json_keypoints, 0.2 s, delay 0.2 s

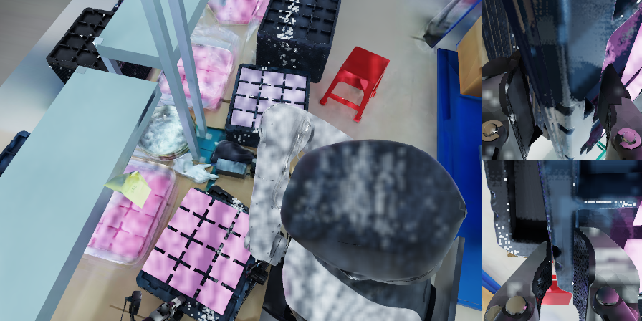R 191 -41 135, 0 -23 -97, 100 -1 0, 12. L 360 260 122, -25 -68 -68, 0 -71 71, 35. Camera 185 172 1146, 20 -40 -89, -89 -45 0
{"right": {"points": [191.6, -13.8, 252.3, 175.5, -41.0, 135.4, 207.4, -41.2, 135.4]}, "left": {"points": [390.1, 342.2, 203.6, 359.9, 240.7, 140.9, 359.9, 279.5, 102.2]}}

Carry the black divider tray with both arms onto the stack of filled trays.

{"right": {"points": [205.7, -66.9, 261.1, 195.8, -94.0, 144.2, 215.8, -94.0, 144.2]}, "left": {"points": [402.6, 289.7, 212.4, 372.4, 200.3, 137.6, 372.5, 214.4, 123.4]}}
